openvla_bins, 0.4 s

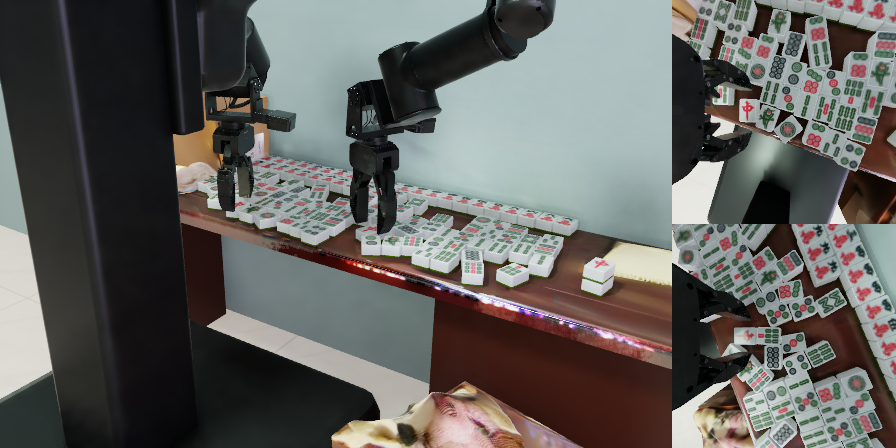R 68 4 1305, 0 92 39, 56 32 -76, 33. L -201 -41 1418, -1 92 38, -28 37 -89, 45. Camera 534, 0 -92 -39

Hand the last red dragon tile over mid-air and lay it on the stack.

131 102 115 128 128 128 62 128 128 128 128 128 128 100
